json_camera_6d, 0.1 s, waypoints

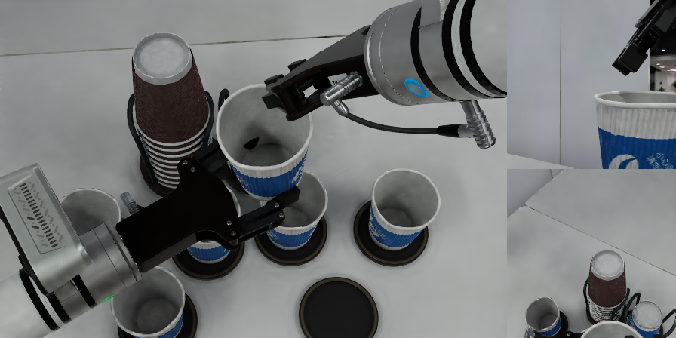R 29 -67 508, -42 -2 91, 77 -54 35, 17. L 9 3 601, 84 -48 26, 54 74 -39, 57. Camera 782, 0 -47 -88
{"right": {"position": [0.029, -0.067, 0.508], "rotation": [-0.480, -0.844, -0.241, 0.770, -0.536, 0.347], "gripper": 0.017}, "left": {"position": [0.009, 0.003, 0.601], "rotation": [0.005, -0.469, -0.883, 0.541, 0.744, -0.392], "gripper": 0.057}}

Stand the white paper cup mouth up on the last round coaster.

{"right": {"position": [0.034, -0.058, 0.534], "rotation": [-0.476, -0.846, -0.238, 0.771, -0.532, 0.349], "gripper": 0.016}, "left": {"position": [0.011, 0.003, 0.600], "rotation": [0.005, -0.471, -0.882, 0.536, 0.746, -0.395], "gripper": 0.055}}
